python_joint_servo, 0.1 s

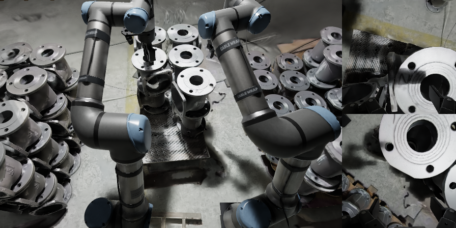R joints -69 -110 -47 -113 91 -120, 613 -204 454, -1 1 -100, 64 77 0, 88. L joints -94 -117 -38 -115 91 -117, 637 132 448, 0 3 -100, 93 38 1, 78. Camera -99 9 1069, 56 2 -83, 1 -100 -1
right.servo_j([-1.200, -1.928, -0.813, -1.977, 1.586, -2.087])
right.gripper.move(0.088)
left.servo_j([-1.645, -2.043, -0.663, -2.009, 1.592, -2.034])
left.gripper.move(0.078)

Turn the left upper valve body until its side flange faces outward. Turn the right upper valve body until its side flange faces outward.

right.servo_j([-1.151, -2.032, -0.703, -1.869, 1.525, -2.708])
right.gripper.move(0.073)
left.servo_j([-1.661, -2.115, -0.569, -2.031, 1.567, -2.159])
